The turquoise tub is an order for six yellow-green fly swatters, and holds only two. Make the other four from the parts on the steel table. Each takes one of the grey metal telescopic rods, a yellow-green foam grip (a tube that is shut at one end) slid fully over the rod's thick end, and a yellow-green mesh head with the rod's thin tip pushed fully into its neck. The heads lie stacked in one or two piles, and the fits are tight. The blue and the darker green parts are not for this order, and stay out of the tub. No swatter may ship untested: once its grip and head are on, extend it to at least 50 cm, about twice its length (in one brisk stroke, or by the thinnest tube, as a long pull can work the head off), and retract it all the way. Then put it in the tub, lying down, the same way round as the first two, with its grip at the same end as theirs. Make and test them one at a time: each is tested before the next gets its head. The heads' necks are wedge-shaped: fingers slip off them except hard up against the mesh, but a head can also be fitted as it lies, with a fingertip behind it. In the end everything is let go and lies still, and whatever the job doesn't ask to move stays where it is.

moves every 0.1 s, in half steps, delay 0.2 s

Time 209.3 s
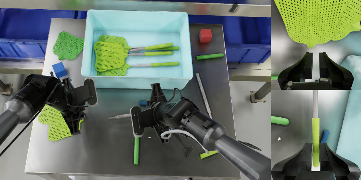C566 R517699321479591536515540410012 L467704321526596511478495597015

R486502501 L482494469495502478517
R482502499 L484494469495502478509
R482502497500498500490 L488498469493502480500
R484502497 L496500472491502483500
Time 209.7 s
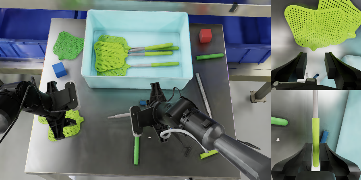C566 R517699322479591536515540409012 L460700318536592514477494597036

R484502499 L500504472491502483510
R482502499502498500490 L502506472489500483510
R480502499 L502508472489500483505
R480502499 L504508474489502483500
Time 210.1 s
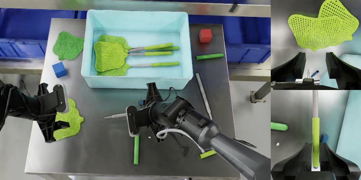C566 R514700322478591536515540410012 L456699316542589517477492597045

R480500499502496500490 L506508474489502483500
R486498499 L512506477487502485500
R492498499 L517506479487502487500
R494498498 L521506479485502489500
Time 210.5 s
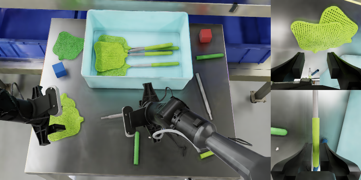C566 R512700322478591536516540410012 L454699315544588518477492597046

R496500498 L521506481485500489500
R496500498 L521508479485500489500
R496500498 L521508479485500489500
R496500498 L517508483487500491500
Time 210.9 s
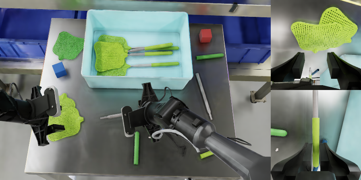C566 R511700322478591536516540410012 L454699315545587518478492597046

L511506489490500495500
L506506494494500496500
L504504498
hold
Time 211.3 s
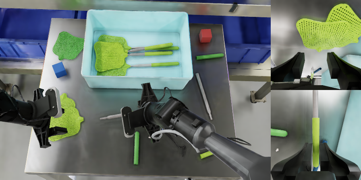C566 R511700322478590536517540410012 L456700313549586513478498597046

hold
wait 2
L493514513500506502500
L486528525500510502500
L482536531502512502500
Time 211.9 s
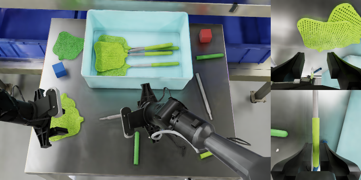C566 R511700322478590536518540410012 L456700313549586512477499597046

L484534535504512500500
L488528525504508502500
L489524513504504504500
L486524499500504506500
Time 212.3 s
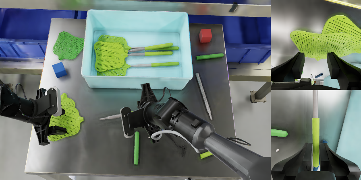C566 R511700322478590536518540410012 L454707315550586507483502599046

L483534491497502508500
R484508505 L481542485493502511500
R473514510500500498490 L479546479491502511500
R465516514 L478550475489502511500
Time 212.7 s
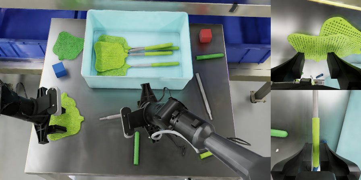C566 R511700322478590536517540410012 L454707316551586507486500599046

R473508510 L478550475489504511500
R479504509 L476552474489502513500
R481502509502500498490 L476554472487502513500
R481502509 L476558470487502513500
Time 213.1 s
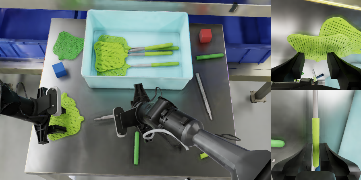C566 R506704323479591536518539410012 L454707316551586507486500599046

R483502509 L476558468485502513500
R486500507 L474560466485502513500
R486500507 L474560466485502515500
R486500507 L471562464485504515500
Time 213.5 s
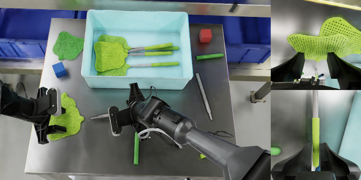C566 R503705324480591536519540410012 L454708316550586507487500599046

R490496505 L473562464485504515500
R496494502 L473562464485504515500
R498490502 L473562464485502515500
R500490502 L471562464485502515500
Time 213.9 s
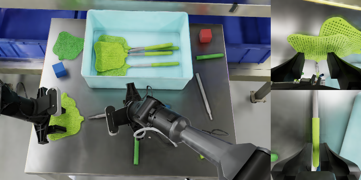C566 R501707325480591536519540410012 L454708316550586507487500599046

R500490502 L471562464485502515500
R500490502 L473562464485502515500
R500490502 L473562464485502515500
R502492500 L471562464485502515500
R504494498 L471562464485502515500
R504496498 L473562464485502515500
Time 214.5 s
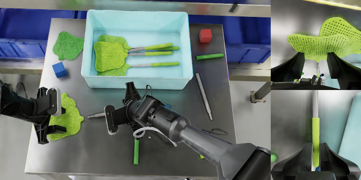C566 R501706325479591537518540410012 L454708316550586507487500599046

R502496498 L473562464485502515500
L473562464485502515500
L471562464485502515500
L471562464485502515500
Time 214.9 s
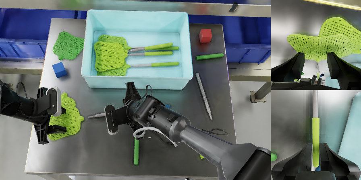C566 R501706325480591536518540410012 L454708316550586507487500599046

L471562464485502515500
L473562464485502515500
L473562464485502515500
R496504500 L473562464485502515500
R490506499 L471562464485502515500
R490506499 L471562464485502515500
R486508501500498500490 L471562464485502515500
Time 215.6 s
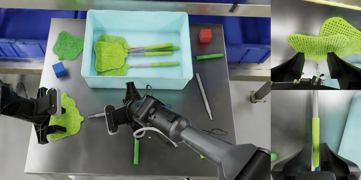C566 R501705325480591537518540410012 L454708316550586507487500599046

R486512501 L473562464485502515500
R488514501 L473562464485502515500
R492512503 L473562464485502515500
R494508502 L471562464485502515500
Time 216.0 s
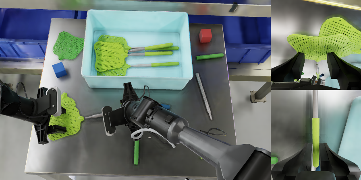C566 R499705325479591537519541411012 L454708316550586507487500599046

R496506502 L471562464485502515500
R498508502 L471562464485502515500
R498508502 L473562464485502515500
R496506502 L473562464485502515500
R496504502 L473562464485502515500
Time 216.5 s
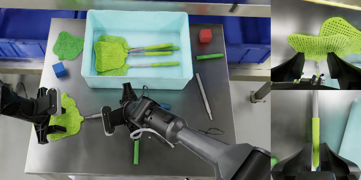C566 R499706325479591537519540410012 L454708316550586507487500599046

L471562464485502515500
L471562464485502515500
L471562464485502515500
L473562464485502515500
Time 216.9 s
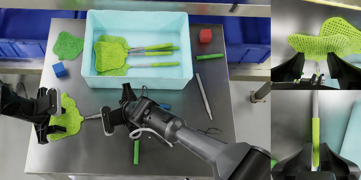C566 R498707325480591536519540410012 L454708316550586507487499599046

R498498500 L473562464485502515500
R498496500 L473562464485502515500
R498496500 L471562464485502515500
L471562464485502515500
L471562464485502515500
L473562464485502515500
L473562464485502515500
L473562464485502515500
L471562464485502515500
L471562464485502515500
R496500500 L471562464485502515500
R492500499 L473562464485502515500
R490500499 L473562464485502513500
R492504499 L473562464485502515500
R492504497 L473562464485502515500
R492504497 L473562464485502515500
R492504497 L471562464485502515500
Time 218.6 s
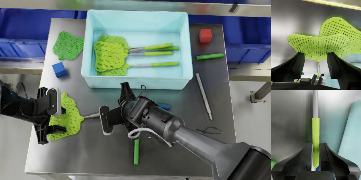C566 R498706325480591537519541411012 L454708316550586507487499599046

R492504497 L471562464485502515500
R492504497 L473562464485502513500
R492504497 L473562464485502513500
R492502497 L473562464485502515500
R492502497 L473562464483502515500
R494500496 L473562464483500515500
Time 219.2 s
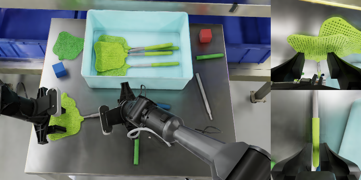C566 R498707325480591537519540410012 L454708316550586507488499599046

R494498496 L471562464483500513500
R494500496 L471562464483500513500
R494500496 L473562464483500515500
R494500496 L473562464483500515500
R502498498 L473562464483500513500
R508498499 L473562464483500513500
R510498499 L473562464483500515500
R516496501 L473562464483500515500
R522494503 L473562464483500515500
R532494506 L472562466483500513500
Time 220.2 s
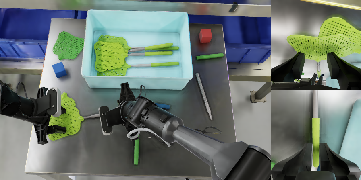C566 R497707325480591536519540410012 L454708316550586507488499599046

R530494506 L471562464483500513500
R528492504 L473562464483500515500
R528492504 L473562464483500515500
R528492504 L473562464483500513500
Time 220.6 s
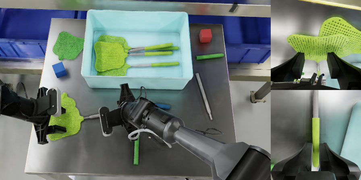C566 R497707325478590536519541410012 L454708316550586507488499599046

R528492504 L471562464483500513500
R522494503 L473562464483500515500
R518500503 L473562464483500515500
R516506503498506496490 L473562464483500513500
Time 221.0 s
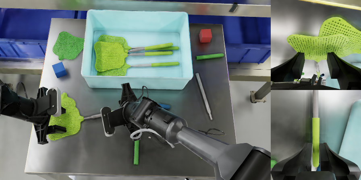C566 R498706325478590537521541411012 L454708316550586507488499599046

R510506501 L473562464483500513500
R504504502 L473562464483500515500
R502504502 L473562464483500515500
L473562464483500513500
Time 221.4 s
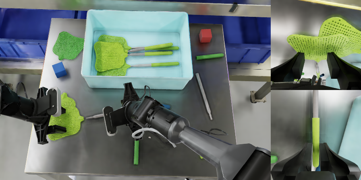C566 R500706325479591536520540411012 L454708316550586507488499599046

L471562464483500515500
L473562464483500515500
L473562464483500513500
L473562464483500513500
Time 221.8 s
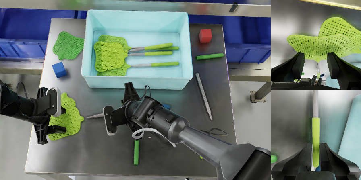C566 R500706325480591537519541411012 L454708316550586507488499599046

R494504498 L473562464483500515500
R488508499 L473562464483500515500
R484508497 L473562464483500513500
R486502499 L473562464483500513500
R488496499 L473562464483500515500
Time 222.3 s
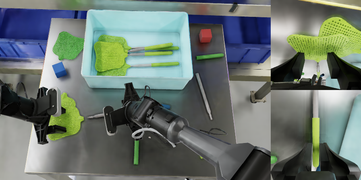C566 R500707325481591536519540410012 L454708316550586507488499599046

R490496499 L473562464483500515500
R490496501 L473562464483500515500
R492496501 L471562464483500513500
R492496501 L471562464483500513500
R494496500 L473562464483500515500
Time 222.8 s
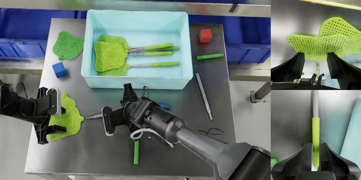C566 R500707325481591536519540410012 L454708316550586507488499599046

R494498500 L473562464483500515500
L473562464483500513500
L471562464483500515500
L473562464483500515500
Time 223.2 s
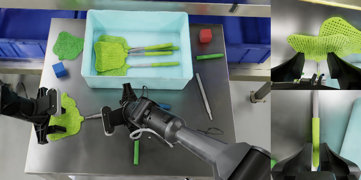C566 R499707325480591537519540410012 L454708316550586507488499599046

L473562464483500513500
R500496500 L473562464483500513500
R500494500 L473562464483500515500
R500496500 L473562464483500515500
L473562464483500515500
L471562464483500515500
L471562464483500513500
L471562464483500513500
L473562464483500515500
L473562464483500515500
L473562464483500513500
R500496498 L471562464483500513500
R498496498 L473562464483500515500
R498496498 L473562464483500515500
R498496498 L473562464483500515500
L473562464483500513500
L471562464483500513500
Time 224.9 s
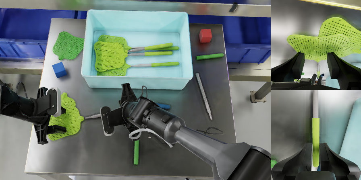C566 R498707325480591537519540410012 L454708316550586507488499599046

L473562464483500515500
L473562464483500515500
L473562464483500513500
L471562464483500513500
L473562464483500515500
L473562464483500515500
L473562464483500513500
R496500500 L473562464483500513500
R494500500 L473562464483500515500
R490500501 L473562464483500515500
R488502501 L473562464483500515500
R492504501 L471562464483500513500
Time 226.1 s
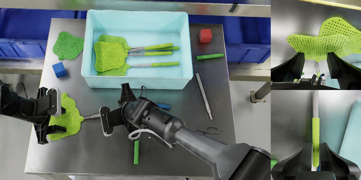C566 R498706325480591537519540411012 L454708316550586507488499599046

R492506501 L471562464483500513500
R492506501 L473562464483500515500
R492506501 L473562464483500515500
R492506501 L473562464483500513500
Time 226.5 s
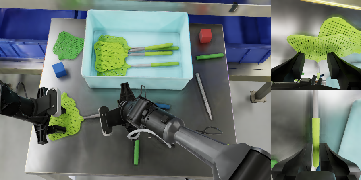C566 R498706325481591537519540411012 L454708316550586507488499599046

R492506501 L471562464483500513500
R492506501 L473562464483500515500
R492504501 L473562464483500515500
R492504499 L473562464483500513500
R492502499 L471562464483500513500
R494502498 L473562464483500515500
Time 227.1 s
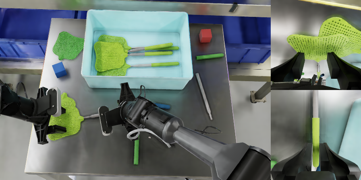C566 R498706325481591537519540410012 L454708316550586507488499599046

R494500498 L473562464483500515500
R502496502 L473562464483500513500
R502496502 L473562464483500513500
R502496502 L473562464483500515500
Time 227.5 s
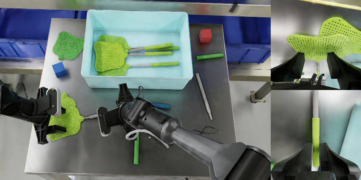C566 R496707325480591537519540410012 L454708316550586507488499599046

L473562464483500515500
L473562464483500513500
L471562464483500513500
L473562464483500515500
R496496500500498502490 L475560464483500513500
R488494499500496504490 L477560461483500513500
R484492497502496506490 L479560461483500511500
R480488499503498508490 L481558461483500511500
R474486498505498508490 L481558459483500511500
R470484496505496510490 L483556459483500511500
R464482496505496512490 L485556459483498509500
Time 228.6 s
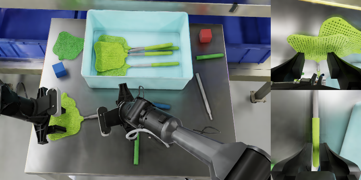C566 R496707325480591536519540410012 L454708316550586507488499599046

R458482495505496514490 L485556459483498509500
R454478495505494514490 L487554457483498509500
R448476496505494516490 L489554457483500509500
R443474494507494518490 L491552455480500507500
R437472494507494520490 L491552455480500507500
R439474492507494520490 L491552455480500507500
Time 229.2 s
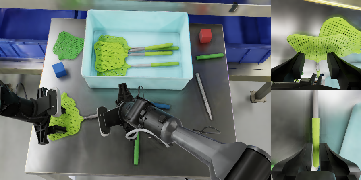C566 R496707325480591536520540411012 L454708316551586508486498599046

R435472492507494522490 L493552456480500507500
R429468493507494522490 L495552454480500507500
R429468493507494522490 L495550454480500507500
R425466491508494524490 L495550454480500505500
R421464489508494526490 L497550452480502505500
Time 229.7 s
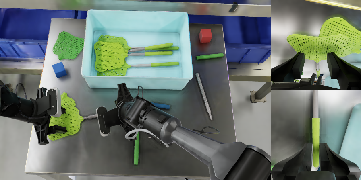C566 R496707325479591537520540411012 L454708316551586509486498599046

R421464491508494526490 L497550452480502505500
R423464491508494526490 L497550452480502505500
R423464491508494526490 L497550452480502505500
R425464491508494526490 L497550452480504505500
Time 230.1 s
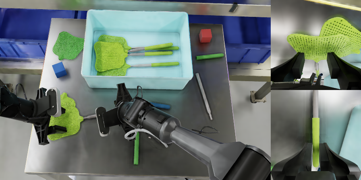C566 R495707325479591536520540411012 L454708316551586510484498599046

R425464491510494525490 L497550452480504505500
R425462491510494525490 L497550452480504505500
R427464491510494525490 L497550452480504505500
R427464493510494523490 L497550452480504505500
